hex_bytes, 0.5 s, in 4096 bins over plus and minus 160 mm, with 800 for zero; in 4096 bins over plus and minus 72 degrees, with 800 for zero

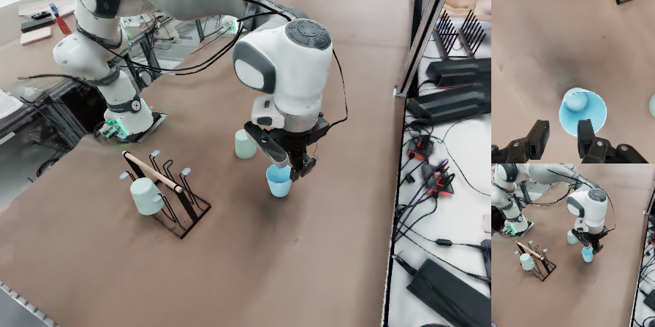R 49 517 430, -7 99 10, -58 -13 81, 33. Camera 648, -9 74 67, 99 12 0

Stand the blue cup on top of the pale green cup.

80579EA5780080080078C
